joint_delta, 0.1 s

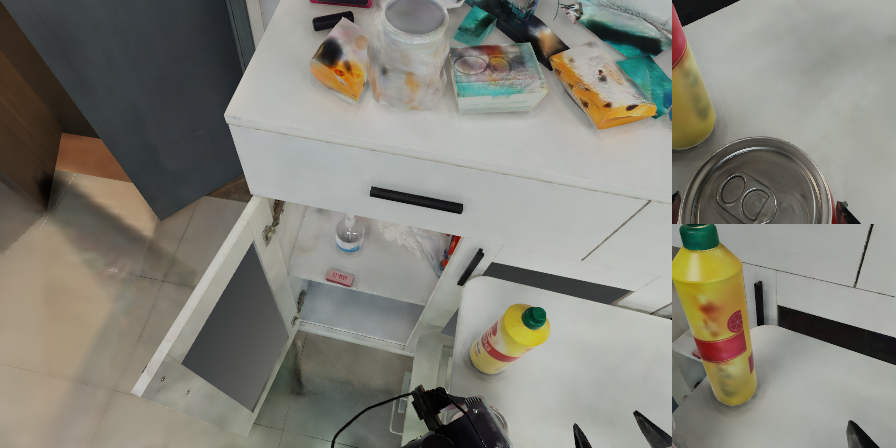R joints -43 45 34 -23 -59 -30, 264 -344 179, 89 33 -32, 34 -94 -2, 84. L joints -68 113 75 9 -11 -4, 248 -205 90, 49 -72 -50, -83 -56 0, 74. Camera 153 -10 788, 50 9 -86, 17 -99 0

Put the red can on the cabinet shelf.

L502506507506505506476
